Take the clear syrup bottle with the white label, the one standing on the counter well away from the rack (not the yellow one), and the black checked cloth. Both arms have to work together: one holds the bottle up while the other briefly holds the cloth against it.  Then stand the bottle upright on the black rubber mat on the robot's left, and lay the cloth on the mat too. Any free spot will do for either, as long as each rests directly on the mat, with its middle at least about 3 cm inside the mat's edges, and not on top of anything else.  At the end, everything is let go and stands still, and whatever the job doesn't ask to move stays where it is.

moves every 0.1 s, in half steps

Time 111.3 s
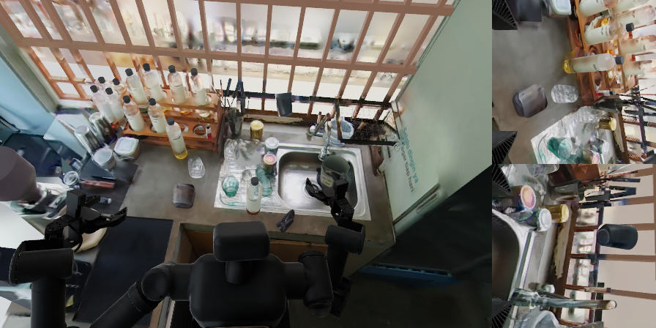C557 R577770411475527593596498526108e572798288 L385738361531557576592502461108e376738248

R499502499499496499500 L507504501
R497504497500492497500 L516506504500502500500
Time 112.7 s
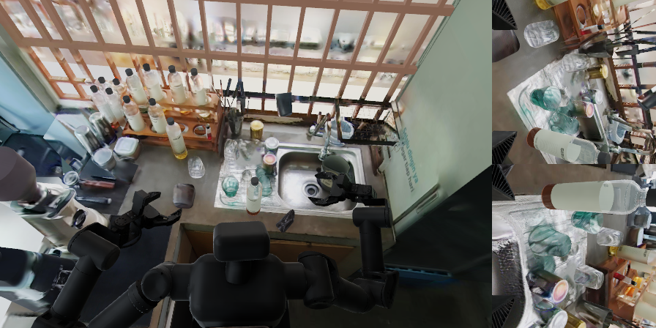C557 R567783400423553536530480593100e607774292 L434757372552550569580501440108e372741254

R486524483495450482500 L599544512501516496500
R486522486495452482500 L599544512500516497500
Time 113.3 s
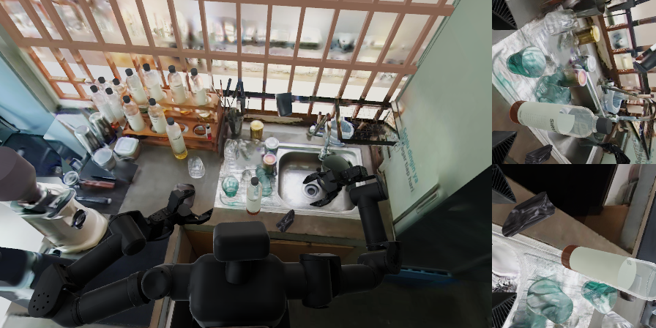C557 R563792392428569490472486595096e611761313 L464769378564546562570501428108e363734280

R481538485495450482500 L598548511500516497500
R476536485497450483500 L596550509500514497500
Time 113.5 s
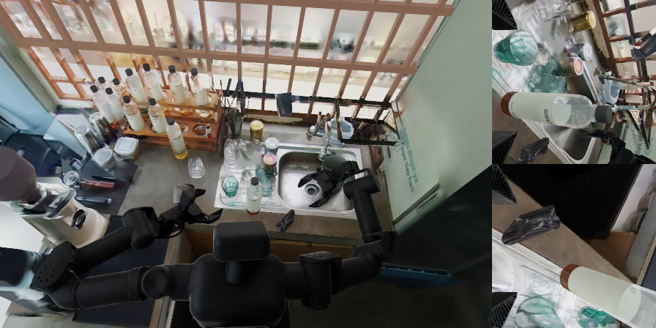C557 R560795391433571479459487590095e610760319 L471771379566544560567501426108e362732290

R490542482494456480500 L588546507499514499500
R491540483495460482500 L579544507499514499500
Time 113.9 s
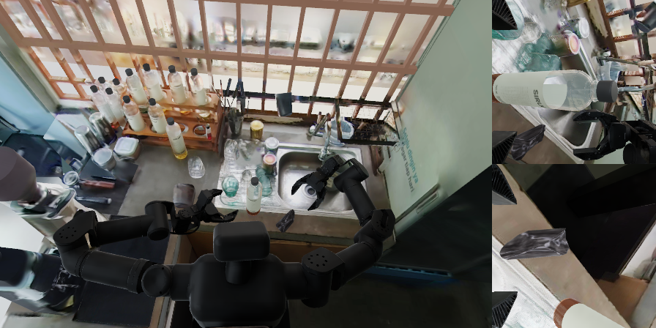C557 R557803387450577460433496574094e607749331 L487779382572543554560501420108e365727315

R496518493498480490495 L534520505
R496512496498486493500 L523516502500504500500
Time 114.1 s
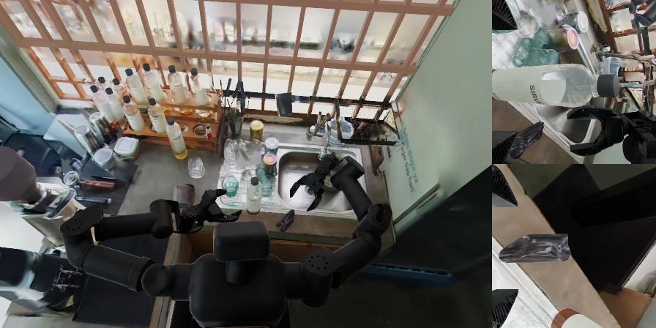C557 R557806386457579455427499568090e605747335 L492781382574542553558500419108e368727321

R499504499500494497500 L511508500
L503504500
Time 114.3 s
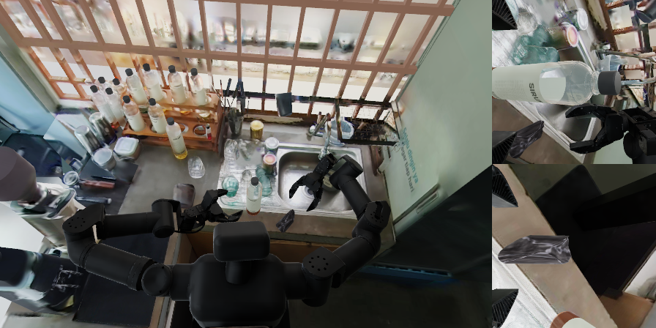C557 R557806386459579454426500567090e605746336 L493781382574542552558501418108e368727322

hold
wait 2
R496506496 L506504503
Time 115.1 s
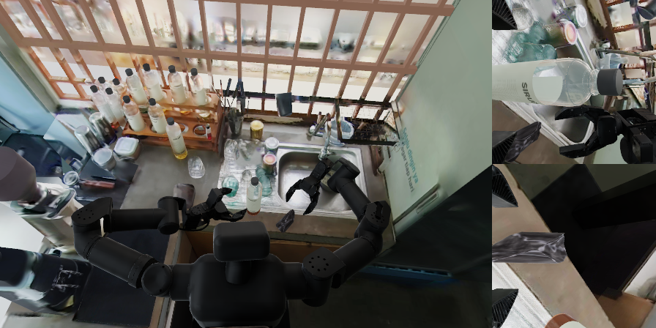C557 R553810383459579454425499567090e606745335 L498784386574542552557501418108e373728330

R478542465 L546520533
R477544469499496499500 L546520533
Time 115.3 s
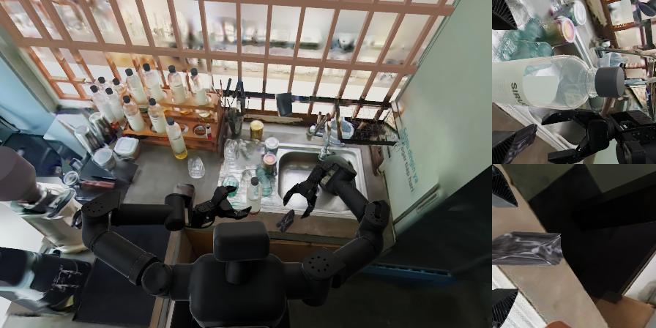C557 R550815380459579454424499566090e606745334 L503786389574542552557501418108e377728337

R481544471 L545516534
R487544479500498500495 L542514532500498500493
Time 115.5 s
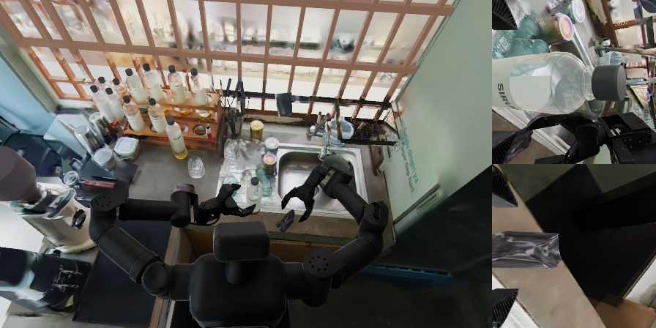C557 R548819377460579454424499565089e606747334 L507787393574542552557501418108e382729342

R491540486500498500495 L540512528500498500493
R493534490497500500494 L532510522499500499492
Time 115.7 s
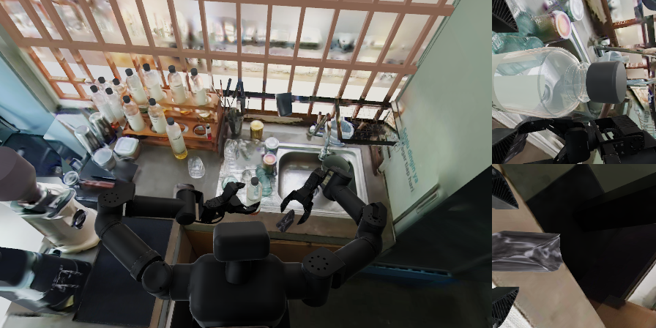C557 R548822376460579454424499565086e606748334 L511789395574542552558500418103e385730346

R494528492 L526506519500500500495
R497520494500500500460e495496509 L517504514500500500460
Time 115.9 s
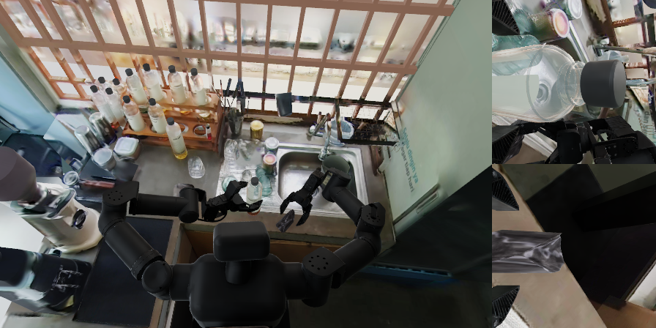C557 R547825376460579453424500565080e605749334 L514789397574542552557500418097e388731348

R497514497500498500460e496492510 L513502510500500500460
R501506501499498499460 L503502506499498501460
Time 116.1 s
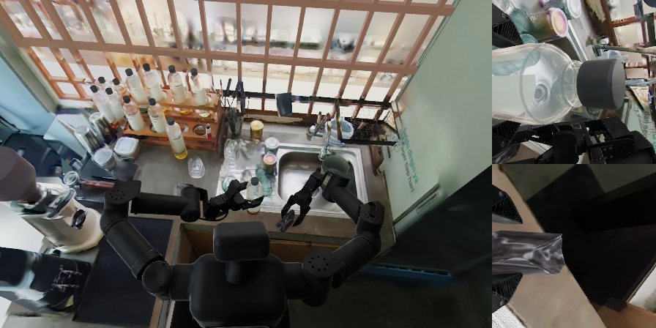C557 R547826375460579453424500564051e605748335 L515789398574542552557500418071e389731349

R499502501500500500463 L501500501500500500475
R500500500500500500474 L499502501500500500485
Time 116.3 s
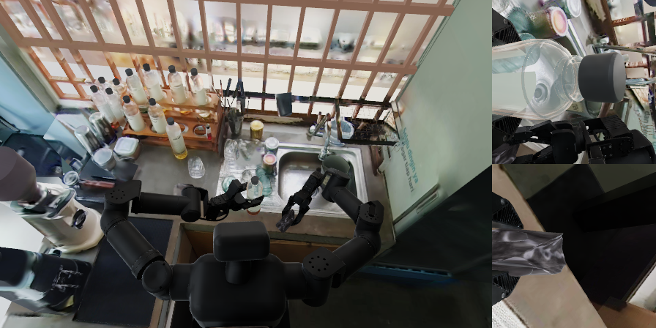C557 R547826375460579453424500564044e605748335 L515789398574542552557500418067e389731349

R500500500500500500476 L499500501500500500485
R500500500500500500476 L499500501500498500485
R500500500500500500476
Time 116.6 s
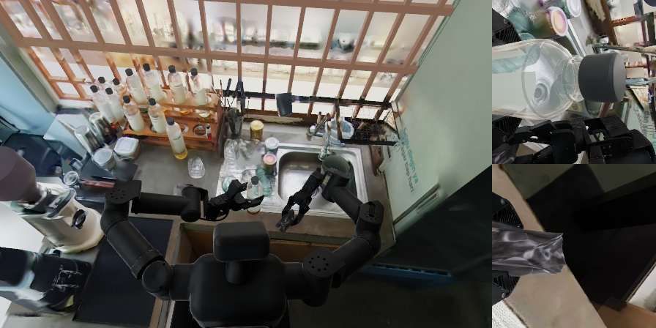C557 R547826375460579453423500564044e605748335 L515789398574542552557500418066e389731349

R500492500 L499496501
R500484500 L499492501
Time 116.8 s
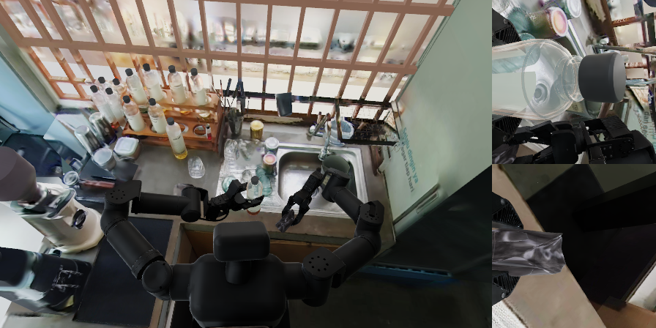C557 R547825375460579453424500564044e605747335 L515789398574542552558500418066e389731349

R500468500 L499480501
R500456500 L497468503
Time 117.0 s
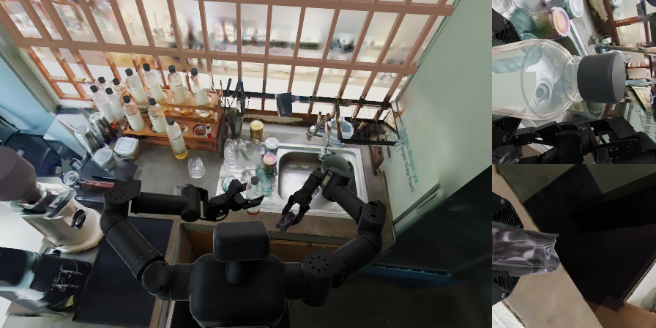C557 R547822375460578453424500564044e606746334 L514789397573544552558500418066e388730348

R489440506500506500490 L490454504501498499490
R477430506500512500490 L485446505503496497490
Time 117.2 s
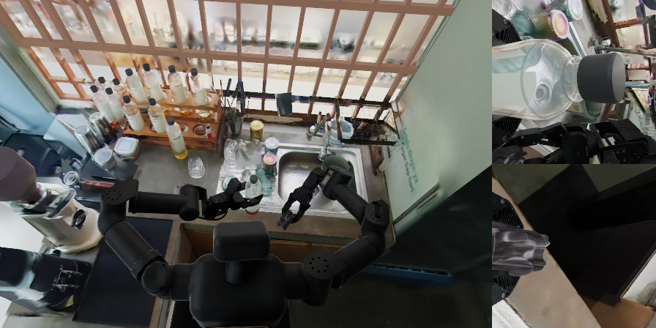C557 R546818375459578453425501566044e608744333 L513787397573544552558499419066e387729348

R463422506501520501490 L470448502504492499490
R452418507501526504490 L458452501504488499490
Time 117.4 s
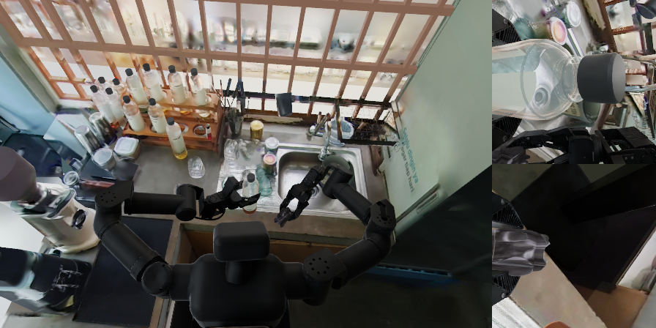C557 R541808376454578457432500573044e611740330 L509782397571544555561500421066e384727344

R435422507500532506490 L442460500503484497490
R422428509500540506490 L432468499503482497490
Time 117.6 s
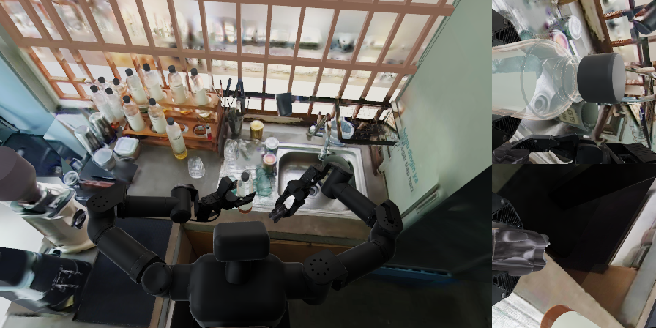C557 R534801377447577464443500582044e613736328 L502780396568544559566500425066e379727339

R412438507500542506490 L424476496503480497490
R407446505501542504490 L416480495503480500490
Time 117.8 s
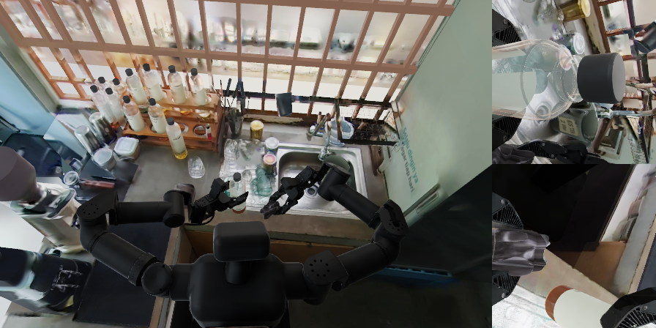C557 R524795379440575473458499591044e615734326 L494779396563544564571499430066e374727332

R400458503499542504490 L415482493503478500490
R397464503499542504490 L415480496504478499490
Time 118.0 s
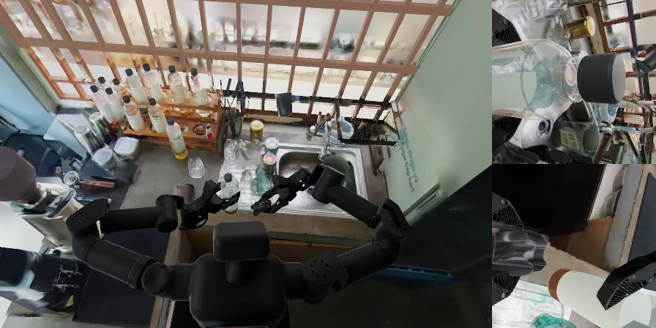C557 R514792380435574484475499597044e615733326 L485778395558544569577500436066e369728324

R391478504499540504490 L415482493503478497490
R384486502501536504490 L414482495501478499490
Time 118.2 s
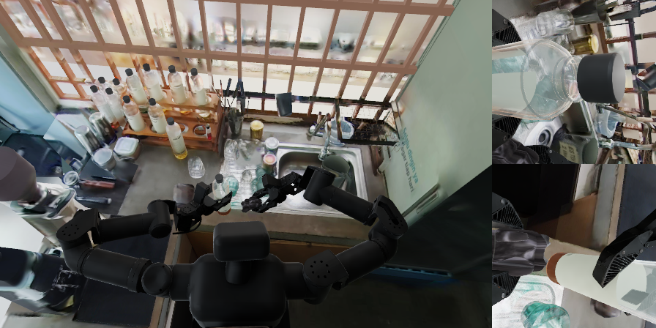C557 R506790381432573492487499599044e613733329 L478777394554544572580499440066e366728317

R391494501501532504490e454538556 L422482494503480500490
R401496499499530504490e446548556 L429482496504482499490
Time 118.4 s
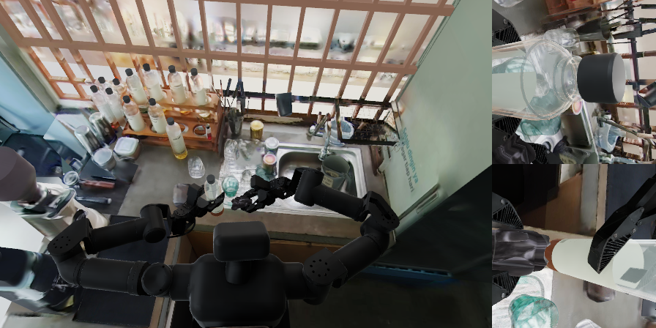C557 R495789382431573502501498600044e609735335 L469777393548544576584500447066e364729308

R418498496497524506490 L443484498504486499490
R431496497499518504490 L453486500503488500490
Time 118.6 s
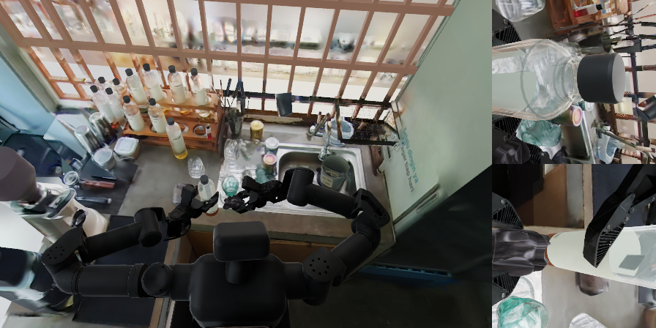C557 R486789382431571509511499599044e604740340 L463776393544543579587500451066e362730301

R452498498499512501490 L470486499503492500490
R466498501499508501490 L480484500504494499490
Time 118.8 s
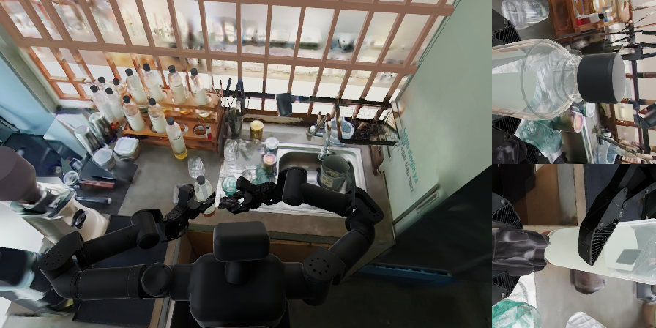C557 R481789382431571512516500599044e600742343 L459776392541544580589500454066e362730297

R484498502 L492486503
R493498499 L499488504
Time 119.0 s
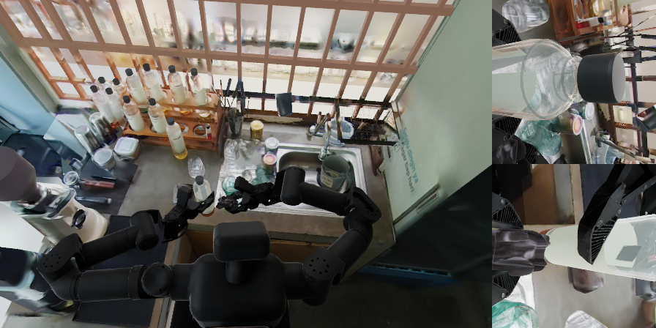C557 R479789382431571513518500598044e598742344 L458776392540543581590500455066e362731295

L503490503
L503490503
L501490501
L500490503
L500490503
L503490503
L503490503
R494500500 L503490503
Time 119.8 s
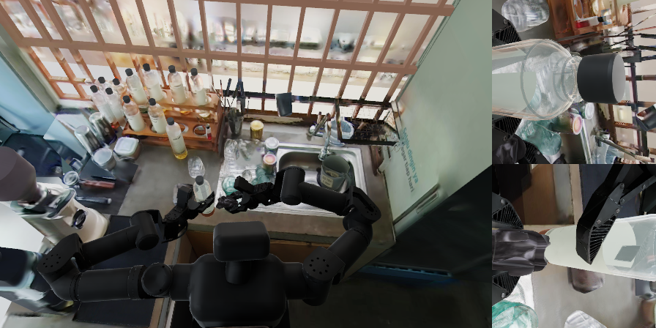C557 R479789382431571513518500598044e598743345 L458776392540543581589500455066e362731295

R486500500 L500490503
R473500499 L500490503
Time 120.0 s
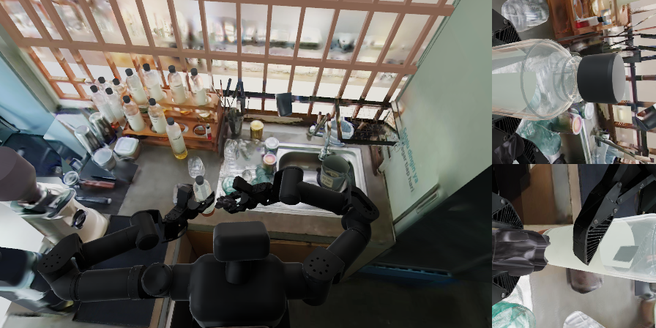C557 R477789382431571513519500598044e596743346 L458776392540543581589500455066e362731295

R463500501 L500492503
R466504501 L500492503
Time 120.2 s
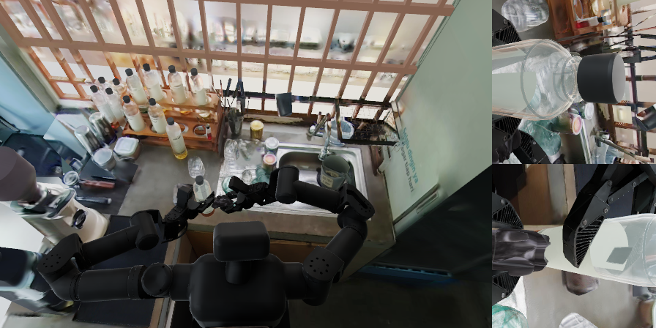C557 R473789382431571513519500598044e593744348 L458776392540543581589500455066e362731295

R469510501 L500492503
R480522498 L501492501
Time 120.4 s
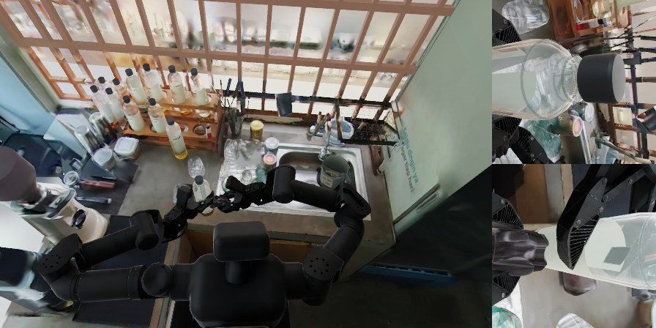C557 R471790383431571514519499598044e591745349 L457776393539543581590501456066e362731295

R489532495 L506490500
R494540492 L510490498
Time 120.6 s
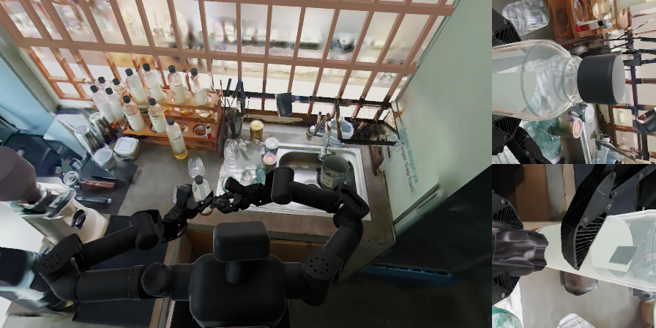C557 R471793384431571514519499598044e591746349 L457776393539543581590501456066e362731295

R496540490 L510490498
R500536489 L510490498
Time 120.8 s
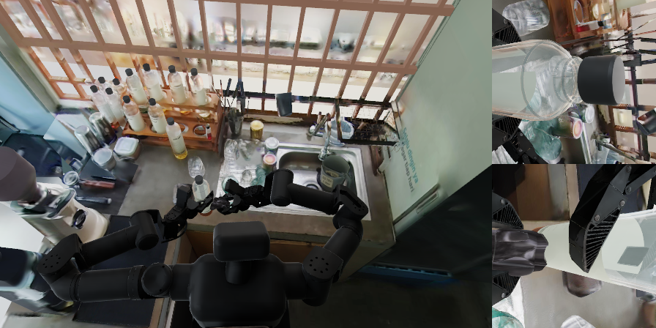C557 R470797384431571514519499598044e591748348 L457776393539543581590501457067e362731295

R501534490e503526489 L511490497
R501516490e501518493 L511490497
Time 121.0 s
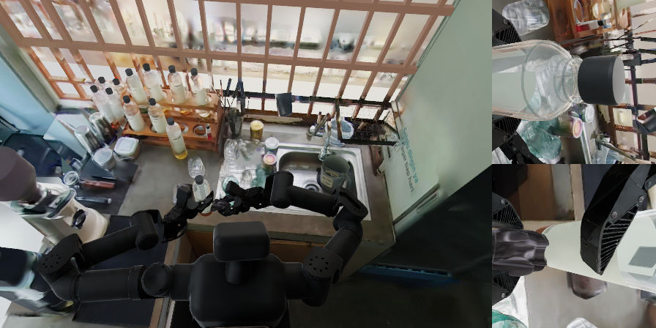C557 R471800383431571514519499598044e591750347 L457776393539543581590501456066e362731295

R497496492 L510490498
R494474494 L506490500
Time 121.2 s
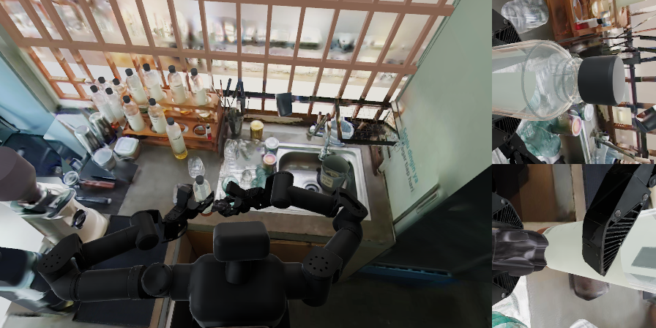C557 R471800383431572513519500598044e591750347 L458775393540543581590501456066e362731295

R493462496 L504492501
R493456499 L503494500
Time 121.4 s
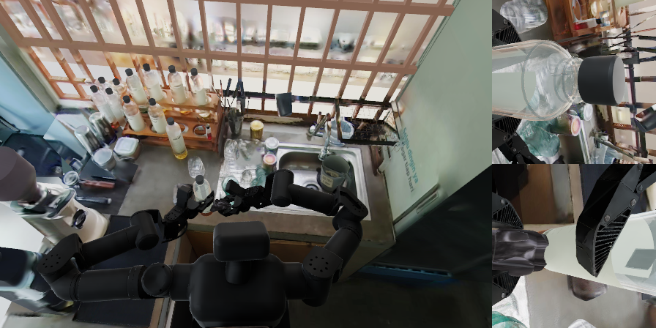C557 R471796382432572513519501598044e591749348 L458775393540543581590501456066e362731295

R494456500 L503496500
R493466502 L503496500
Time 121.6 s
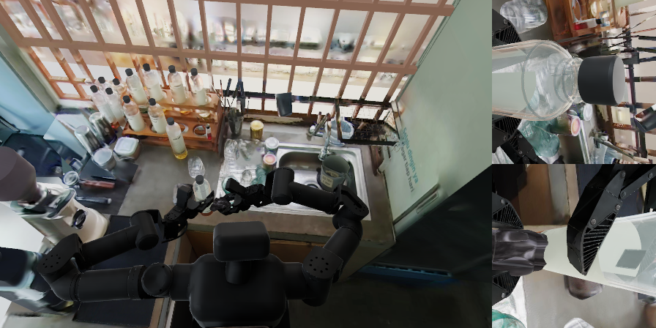C557 R471793382431572513519501598044e590747349 L458775393540543581590500456066e362731295

R493474502 L503496500
R494484500 L503496500
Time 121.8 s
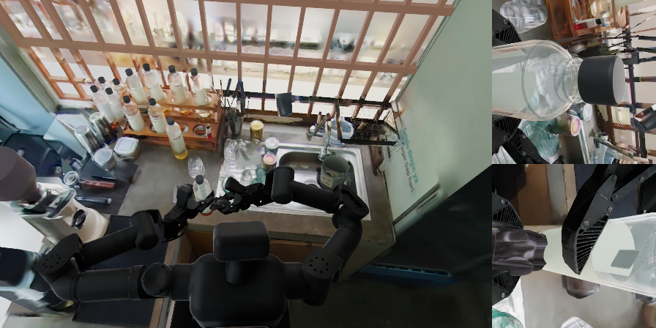C557 R471792382431572513519501598044e590747349 L458775393540542581590500456066e362731295

R494490500 L503496500
R494492500 L503498500
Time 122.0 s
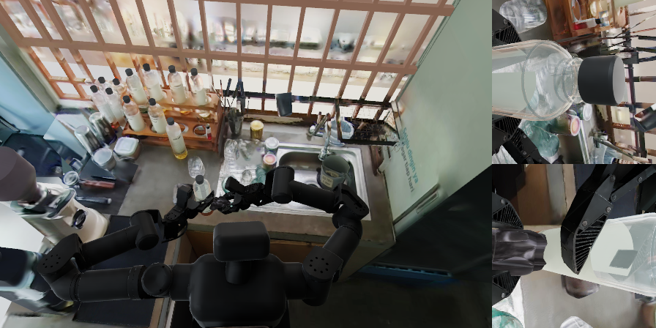C557 R471791382431572513519500598044e590747349 L458775393540542581590500456066e362731295

R494492500
R500500500
hold
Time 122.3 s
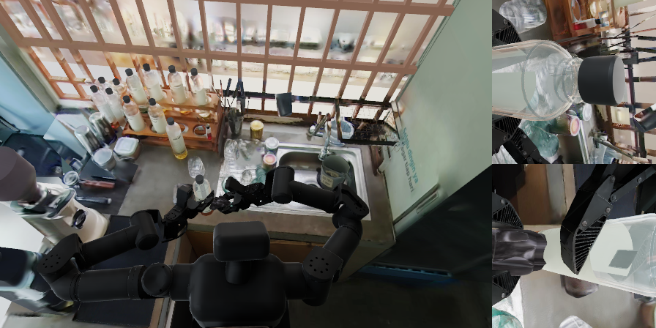C557 R471791383431571513519500598044e590746349 L458775393540542581590500456066e362731295

hold
hold
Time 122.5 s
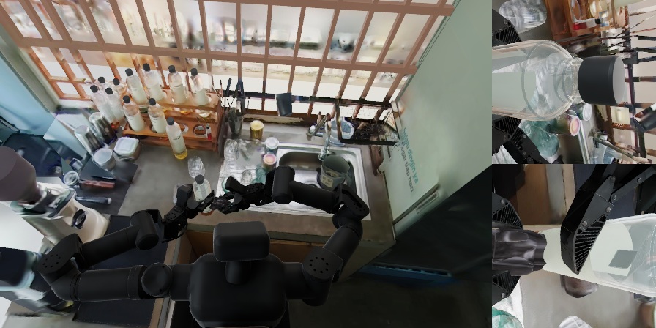C557 R471791383431571513519500598044e591747349 L458775393540542581590500456066e362731295

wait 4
L493498496
R501500499 L483500495
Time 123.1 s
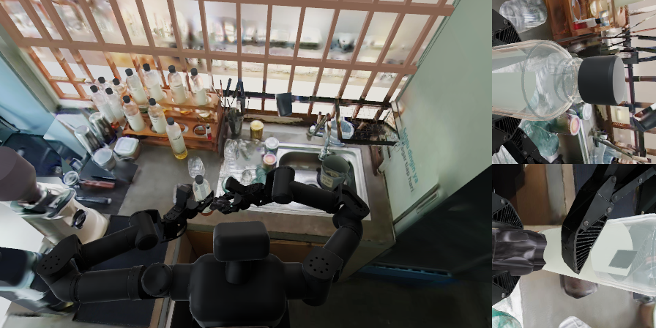C557 R471791382431571513518500598044e591747349 L457775392541542581589500455066e362731293

L466500492500496500490
L447502491499494501490
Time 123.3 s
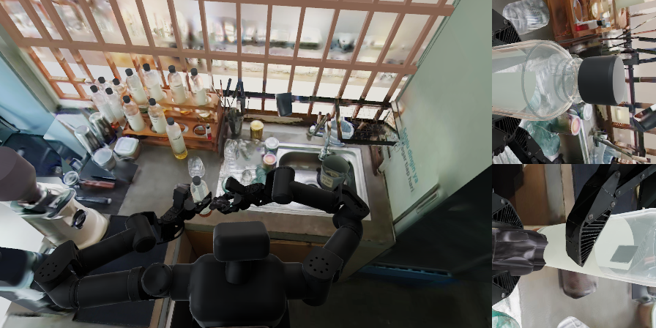C557 R471791382430571513518500598044e591747349 L454775391541542581589499455066e362731288

R493504499 L425502489500492503490
R482504499499500501490 L409502488501488501490
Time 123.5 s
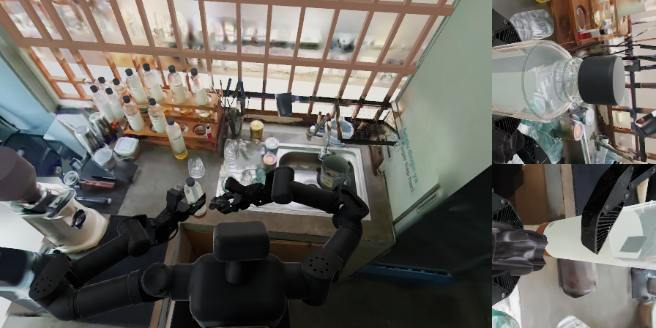C557 R470791382430570513518500598044e590747349 L447775390539542582590499457066e363732277

R459506497500496506490 L395504485501486501490
R446510498500496508490 L385508481500486503490
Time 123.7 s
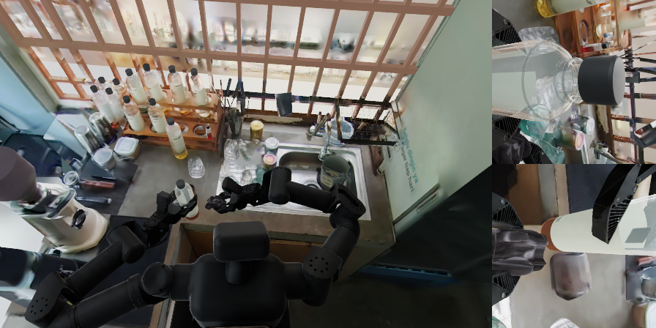C557 R465791383428568513517500598044e587748350 L438775387537542583592499460066e366733265

R426512496499494510490 L379508481500484503490
R414514497500494511490 L378508480499484501490
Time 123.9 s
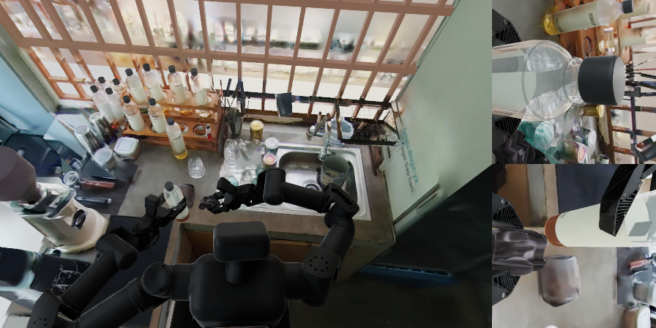C557 R457792383425565512516500599044e582751352 L426775385534542585593499463066e371733255

R402514495500494511490 L379508478499486501490
R399516492500492511490e422546511 L377508478499486501490
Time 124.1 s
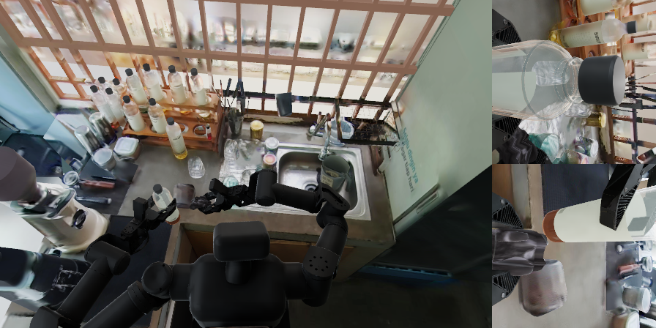C557 R447793383422562511513499599044e575755354 L416776383531542585594499466066e376732247

R398514494499492513490e421546507 L377508478499484501490
R397512492497494514490 L378506480500484503490
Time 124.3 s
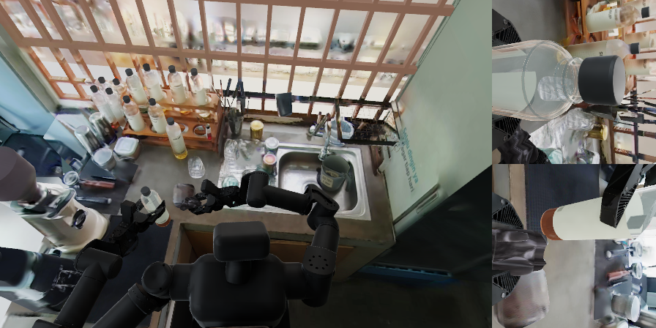C557 R439793383419558509511500599044e569758354 L407776381528542586595499469066e379732243

R402516489499494513490 L379506478500486503490
R408522481500492511490 L379506475499486501490
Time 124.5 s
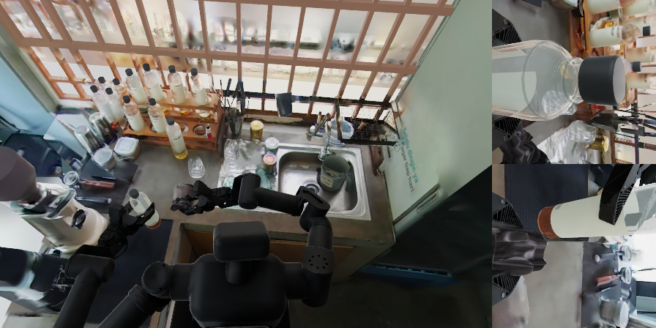C557 R426794382415553507509500600044e561762355 L393777378524542587596500473066e382732239

R416528472500494511490 L382510475499486501490
R421532463499494510490 L388510478499486501490
